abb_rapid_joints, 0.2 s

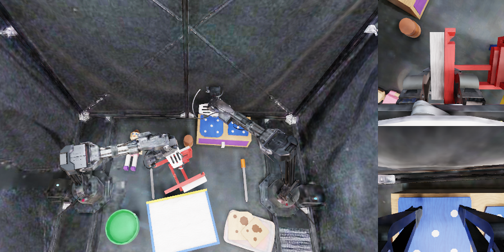R joints -43 22 -12 -15 70 53, 375 -140 130, 28 -6 -96, -5 -100 4, 49. L joints 17 11 -4 3 74 168, 133 38 181, 8 -15 -99, -89 -46 0, 29. Camera -231 -23 1260, 43 1 -90, 2 -100 0
T_ROB_R: MoveAbsJ [-42.6,22.2,-12.1,-14.9,70.5,52.8], vmax, fine, tool0;
T_ROB_R: g_MoveTo 49.0;
T_ROB_L: MoveAbsJ [16.9,10.7,-4.5,2.9,73.6,167.8], vmax, fine, tool0;
T_ROB_L: g_MoveTo 28.6;

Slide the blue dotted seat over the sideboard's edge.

T_ROB_R: MoveAbsJ [-47.6,13.6,-2.3,-14.8,64.5,48.1], vmax, fine, tool0;
T_ROB_R: g_MoveTo 49.6;
T_ROB_L: g_MoveTo 0.0;
